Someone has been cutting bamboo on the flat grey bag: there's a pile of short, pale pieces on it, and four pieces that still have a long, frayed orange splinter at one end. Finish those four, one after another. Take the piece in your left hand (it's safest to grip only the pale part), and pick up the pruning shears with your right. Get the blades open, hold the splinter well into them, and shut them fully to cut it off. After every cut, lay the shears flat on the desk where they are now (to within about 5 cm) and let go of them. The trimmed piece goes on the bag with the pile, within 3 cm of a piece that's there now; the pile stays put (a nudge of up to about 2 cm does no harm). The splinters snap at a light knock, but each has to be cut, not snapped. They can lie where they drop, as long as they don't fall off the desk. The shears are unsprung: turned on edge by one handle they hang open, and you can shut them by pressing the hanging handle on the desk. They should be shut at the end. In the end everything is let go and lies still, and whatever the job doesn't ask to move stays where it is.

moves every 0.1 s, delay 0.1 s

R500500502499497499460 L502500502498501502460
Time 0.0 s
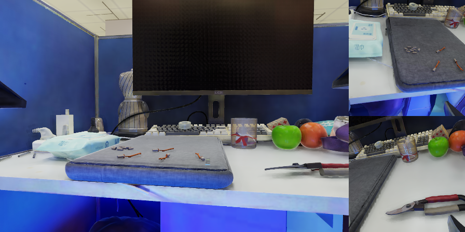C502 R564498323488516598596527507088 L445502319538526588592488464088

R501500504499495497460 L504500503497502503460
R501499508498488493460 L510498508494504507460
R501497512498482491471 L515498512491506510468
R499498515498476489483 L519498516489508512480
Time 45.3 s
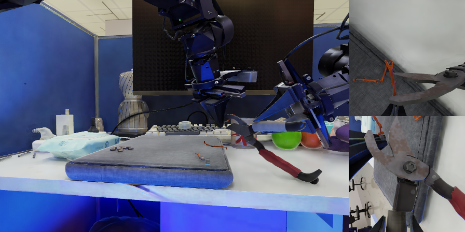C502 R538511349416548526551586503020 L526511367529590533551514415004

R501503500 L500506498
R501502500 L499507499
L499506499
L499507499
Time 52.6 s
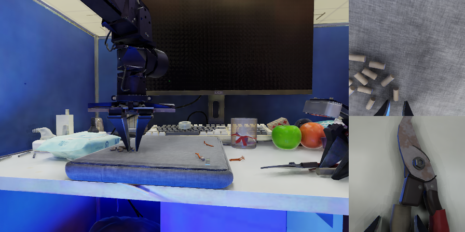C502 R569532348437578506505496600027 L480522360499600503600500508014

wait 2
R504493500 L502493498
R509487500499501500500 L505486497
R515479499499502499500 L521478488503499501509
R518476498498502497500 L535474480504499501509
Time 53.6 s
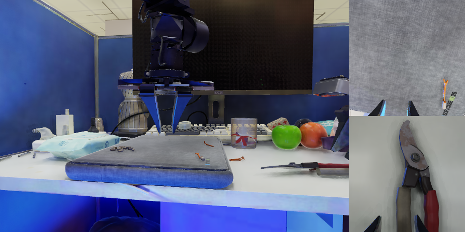C502 R573522347439579505507500600027 L500511348499599510600500507022

R503501501 L531499482505496502500
R504502502 L524502487506496502500
R504502502 L513504493505497502500
R504502501 L507505499505498501500
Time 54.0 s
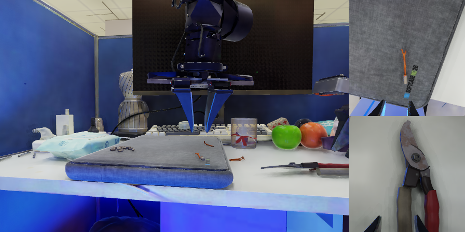C502 R574522347439579504507500600027 L513511340497599516599501510022

R502502501 L502503502504499500500
R501502501 L500500503503499500500
R501501501 L500495504
L500494504
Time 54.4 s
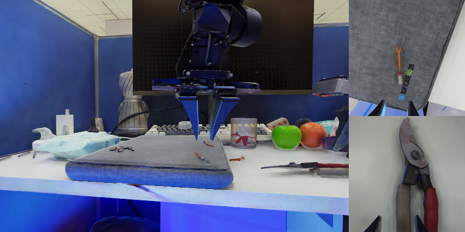C502 R574522347440580504507500600027 L514514340496599517599502511023

L500494504
L499494504
L499495503
L500497501
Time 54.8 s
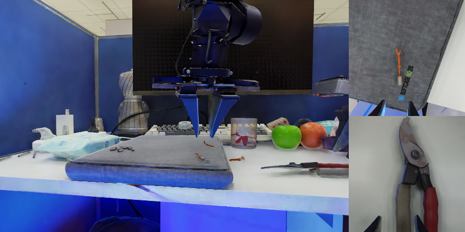C502 R574523347440580504507500600027 L514513341496598518599502511023

hold
hold
hold
R495504501500502500500 L500507501499500500500
R490508502500504500500 L500513502498500500500
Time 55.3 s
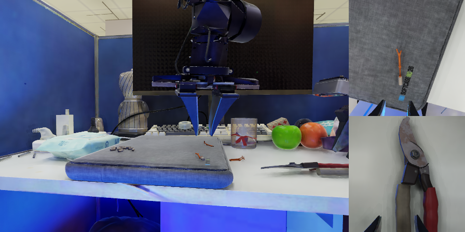C502 R574523348440580505508500600027 L514512341497598519599501511023

R486512502500505500500 L500521501496500500500
R485513504501505500500 L500527500494499500500
R488512504502504501500 L501527498495500500500
R491510503502502501500 L502523497497501500500
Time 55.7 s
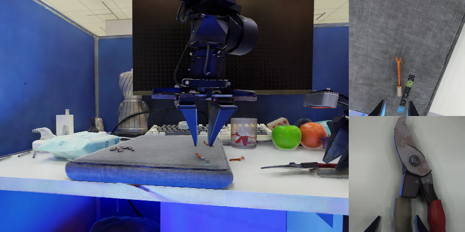C502 R569528348441581506512501599027 L513518342496599516599502513023

R494506503 L502516498
R495504502 L503512497
R497502501 L502508497
R498501499 L502506497
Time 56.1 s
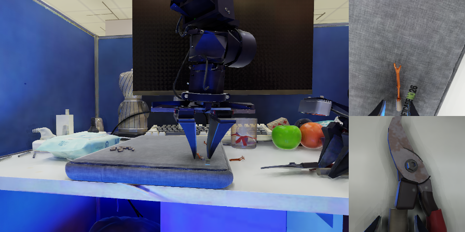C502 R568531349441581508514500599027 L513522342496599516599502513023

R498500499 L501506496
R498500499 L501506496
L501505496
R498499500 L502504497
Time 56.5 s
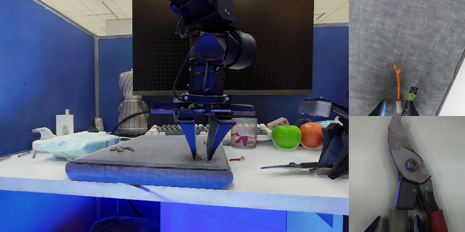C502 R568531349441581508514500599027 L513523342496599515599502513023

R498499500 L501504497
L501503498
L501502498
L501502498
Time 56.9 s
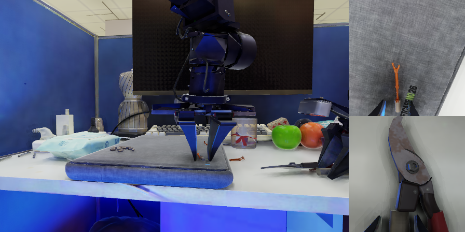C502 R567531348441580508514500599027 L513523342497599515599502512023

L500502499
L500502499
L500502499
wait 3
L500496499
L500490498
L500488498
L499485499
L498489501
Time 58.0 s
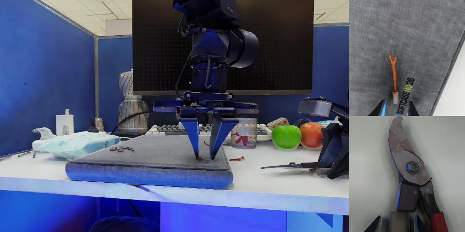C502 R567531348441580508514500599027 L514521340497599513599502511023

L498492502
L499492503
L499492503
L499493503
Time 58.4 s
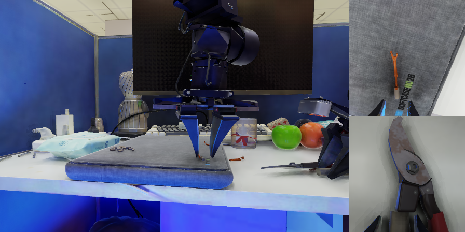C502 R567531348441580508514500599027 L514521340496599512599502511023

L498493503
L498494503
L499494503
L499496503
L499498502
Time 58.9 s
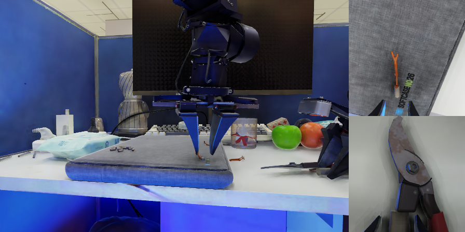C502 R567531348441580508514500599027 L514520341497599513599502512023

L499499501
hold
hold
hold
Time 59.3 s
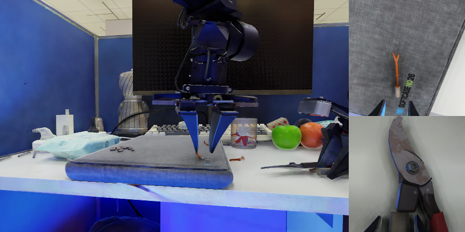C502 R567531348441580508514500599027 L514519341496599514599502512023

hold
L500504500
L500508501
L501510501
L501510501
L501507501
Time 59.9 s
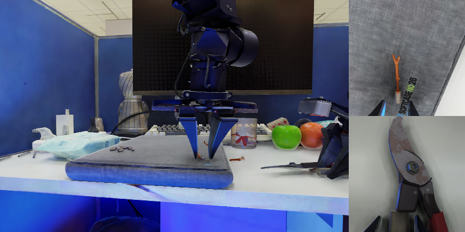C502 R567531348441580508514500599027 L513522341496599514599502512023

L501504501
L501503500
L501503500
L501503500
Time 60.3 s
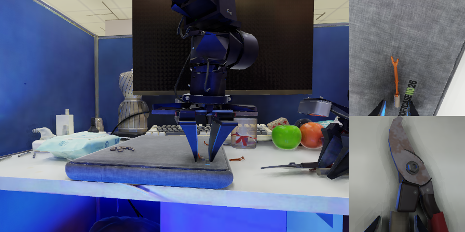C502 R567531348441580508514500599027 L514523341497599514599502512023

L501503501
L500503501
L500503500
L501503500
L501503500
L500502500
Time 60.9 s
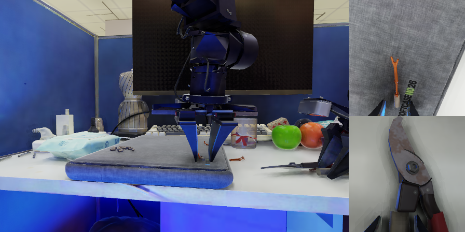C502 R567531348441580508514500599027 L514523341497599514599502512023

L500502500
L500502500
L500502500
L500502500
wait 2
R500500500500500500474 L500501500500500500477
R500500500500500500474 L500501499500500500477
R500500499499500500482 L498502498499500501490
R500500499499500500482 L497501498
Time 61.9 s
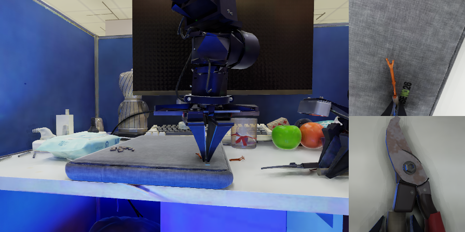C502 R567531349441580509514499599020 L515523341498599515599500512004

R500500499499500500482 L497501498
L498501497
R498496500498503500490 L498497498
R495491500497506500490 L498493499499501501497
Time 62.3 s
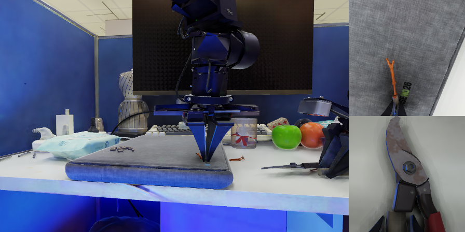C502 R567531348441580508514500599020 L515523341498599515599500512004

R489484500491511500490 L498489500502506500497
R484477501486515500490 L499485503505511499497
R482475502483519501490 L501481509508517497497
R482476501480520502490 L504477514511520496497
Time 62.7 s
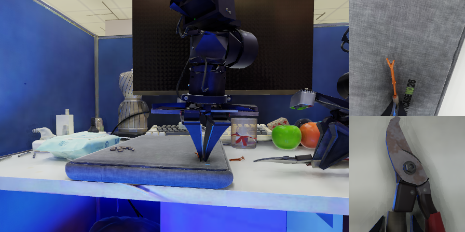C502 R563526348443582505527514595020 L513522341498599516600502503004

R483478501479521504490 L505476519512521495497
R483480501479521505490 L505478521513521496497
R481482500478521507490 L506480523512522496497
R479482501479522509490 L507482523512522496497
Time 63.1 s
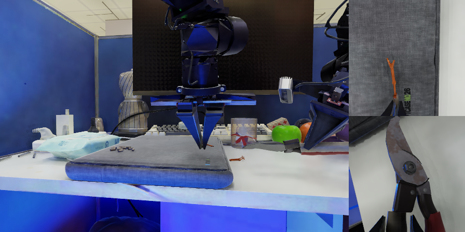C502 R558520347442582498549537579020 L514518346507596527598499478004

R479483502480522511490 L508483523512522495497
R480483503481522512490 L509483523512522494497
R480484503482523513490 L511483524512523494497
R479484504483523513490 L512484524512523494497
